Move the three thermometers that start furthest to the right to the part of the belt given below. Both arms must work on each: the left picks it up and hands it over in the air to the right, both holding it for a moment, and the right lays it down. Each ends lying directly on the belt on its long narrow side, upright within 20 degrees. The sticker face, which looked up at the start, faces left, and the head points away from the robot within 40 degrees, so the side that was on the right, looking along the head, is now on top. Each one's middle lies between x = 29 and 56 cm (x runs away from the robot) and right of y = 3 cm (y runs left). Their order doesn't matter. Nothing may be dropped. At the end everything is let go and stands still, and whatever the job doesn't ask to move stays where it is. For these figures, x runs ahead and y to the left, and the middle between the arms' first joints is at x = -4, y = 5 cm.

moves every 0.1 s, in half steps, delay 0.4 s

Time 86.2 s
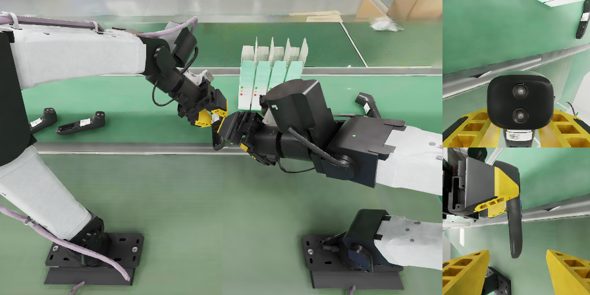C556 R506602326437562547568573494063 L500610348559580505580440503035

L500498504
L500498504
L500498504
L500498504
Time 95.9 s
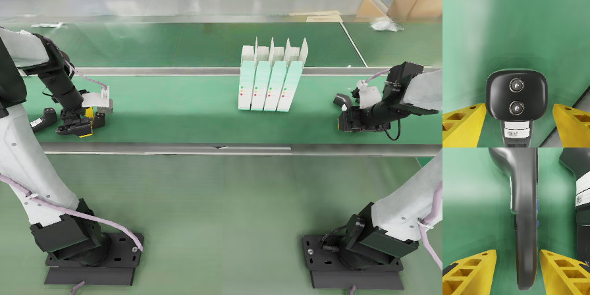C556 R602637364502591542600499496048 L398638366504600507532506405072

R411446473509502527500 L502502501500502500460
R403458463506502529500 L499502502500502500460
R401460462505502531500 L500502500498500499464
R399460461504502533500 L500500500500500500466
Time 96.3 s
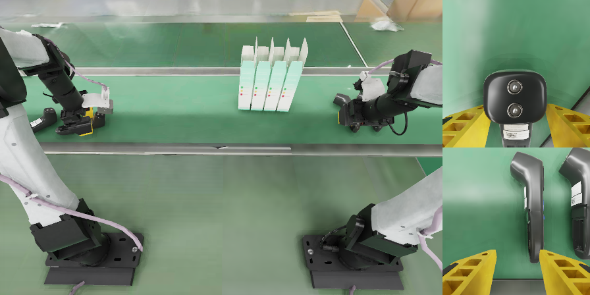C556 R597628362500590545600502496048 L398639366504600507532506405056

R401460462504504533500 L500490500500500500466
R402462460504504533500 L500478500500500500466
R403462458502504534500 L506452501498498499490
R403464456502504534500 L513426502499494497490
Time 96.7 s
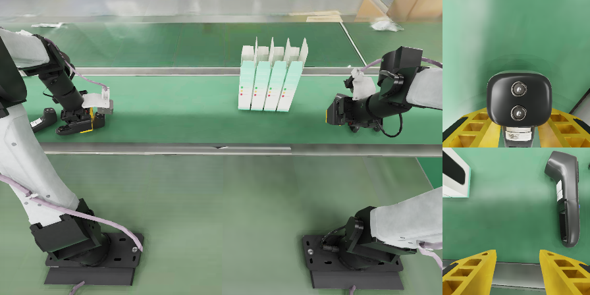C556 R583623357490588546599513497048 L398639366504600507531506405035

R403464456502504534500 L541412513504484495490
R404466454500504533500 L567406517505474494490
R404466454497506534500 L613410509502458486490
R407468454497506534500 L645412511502446481490
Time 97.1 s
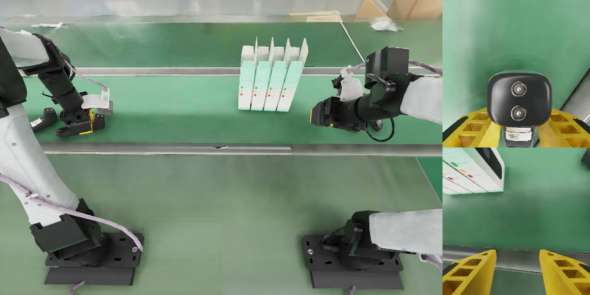C556 R568618352479586547597525497048 L399638363506600502531500405035

R410470453497506534506 L663420507500436478490
R411470453498506532506 L669426498497432474490
R412468456498508532506 L673432489494428471490
R417468456496508531500 L677436478489426468490
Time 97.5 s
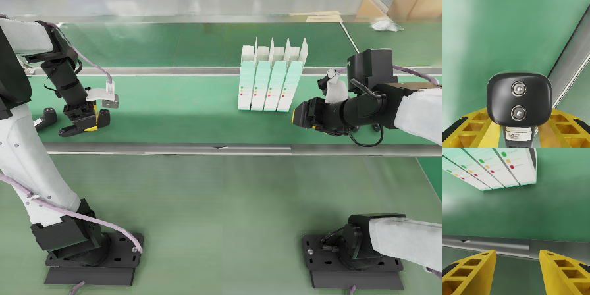C556 R554614348469582548593536498048 L407631360509599494538491408035

R420470458495510529505 L678438474485426466490
R424472459495512529500 L678438474481426465490
R426472460495512529505 L678436474481424465490
R429472462496514527500 L679434472480424464490
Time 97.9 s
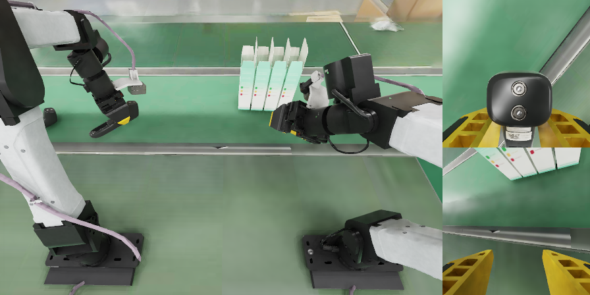C556 R538610341456577547587550500054 L431624360520598493559482422035

R435474465497514525500 L679432468476424462490
R442476468495514524500 L679430463472426460490
R457482475495512520500 L665434461468430460490
R466486479497512516500 L650436459466434464490
